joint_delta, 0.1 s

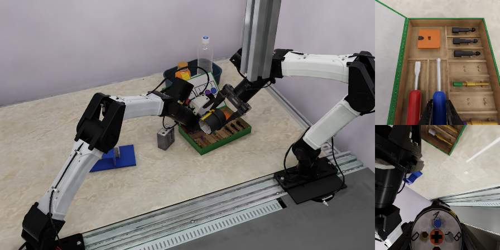R joints 33 64 51 -44 -36 97, 175 -167 178, 4 73 -69, -80 -39 -46, 56. L joints -58 145 119 -23 14 14, 302 -170 42, 13 -68 -72, -98 -20 1, 15. Camera -643 245 909, 72 -27 -64, -36 -93 -1

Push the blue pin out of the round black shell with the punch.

R500500500500500500459 L502510494514496506513
